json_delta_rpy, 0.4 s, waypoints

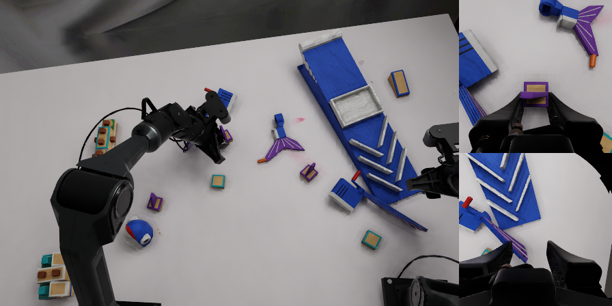R 203 -356 140, 16 -3 -99, -1 -100 3, 48. L 415 72 30, 19 -44 -88, -92 -40 0, 31. Camera -4 -1 843, 42 6 -91, -8 -99 -10

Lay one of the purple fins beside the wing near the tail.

{"right": {"position": {"x": -0.3, "y": 0.0, "z": 0.0}, "rotation": {"roll": -0.1, "pitch": -0.1, "yaw": 0.1}}, "left": {"position": {"x": 1.1, "y": -1.1, "z": -9.1}, "rotation": {"roll": -0.1, "pitch": -0.5, "yaw": 0.1}, "grip": 0.00}}
